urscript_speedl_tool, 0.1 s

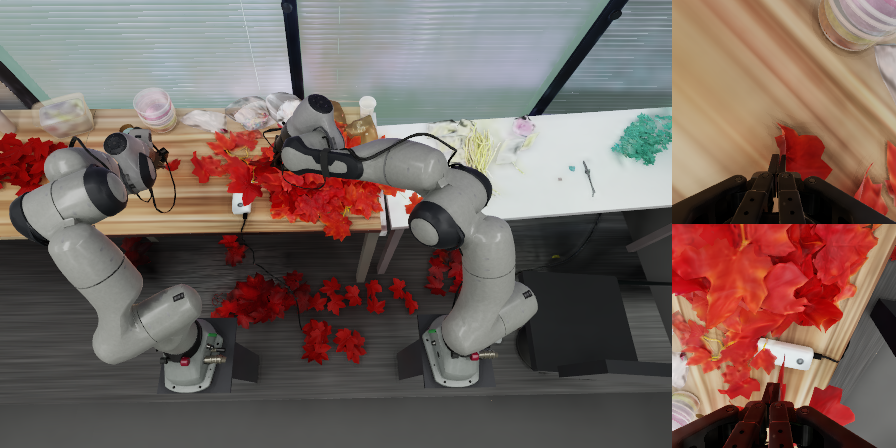R -185 1081 712, -45 89 4, 18 14 -97, 2. L -642 1249 807, -4 92 40, 69 -26 68, 3. Camera 1323, 2 91 41, 100 -2 0

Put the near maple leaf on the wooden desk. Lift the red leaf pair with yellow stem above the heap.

speedl(in_tool([-0.013, -0.002, 0.004, 0.03, 0.01, 0.00]), a=5) # right
rq_move(255) # right
speedl(in_tool([-0.009, -0.009, 0.025, 0.00, 0.00, 0.00]), a=5) # left
rq_move(255) # left
